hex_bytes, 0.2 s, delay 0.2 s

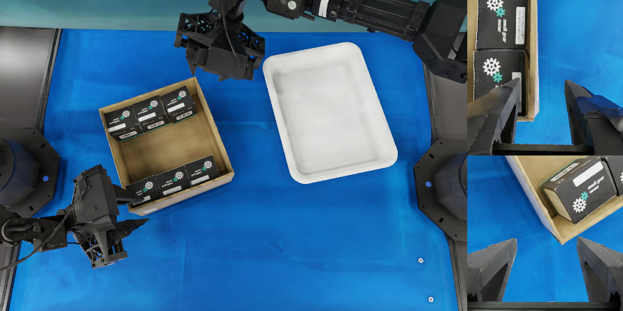R -52 565 335, -32 93 -19, -95 -30 12, 47. L -172 601 74, 62 75 21, 33 -1 -94, 33. Camera 687, -1 96 28, 100 1 0

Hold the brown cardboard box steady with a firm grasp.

7E67E189485279A5FD6D58058008058117F87FCB5C
